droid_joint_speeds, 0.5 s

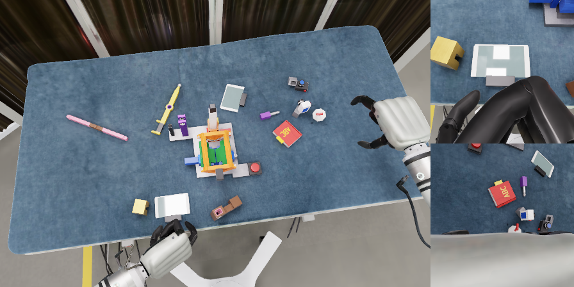R joints 19 -55 1 -110 -74 78 -20, 370 -360 177, 31 47 -83, 91 9 39, 85, tips -24 79 127, -34 149 136, -30 86 77, -42 86 60, -61 81 54. L joints -19 -90 9 -99 115 53 97, 212 106 45, 54 1 -84, 1 -100 -1, 55, tips 13 87 122, 34 132 144, 31 83 84, 45 84 67, 61 81 58. Camera 147 10 760, 35 -5 -93, -14 -99 0

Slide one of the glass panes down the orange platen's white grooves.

[0.00, 0.00, 0.00, 0.00, 0.00, 0.00, 0.00, 0.14, 0.000, 0.000, 0.000, 0.000, 0.000, 0.000, 0.000, 0.000, 0.000, 0.000, 0.000, 0.000, 0.000, 0.000, 0.000, 0.00, -0.01, 0.03, 0.09, 0.06, 0.06, -0.05, 0.39, 0.000, 0.000, 0.000, 0.000, 0.000, 0.000, 0.000, 0.000, 0.000, 0.000, 0.000, 0.000, 0.000, 0.000, 0.000]
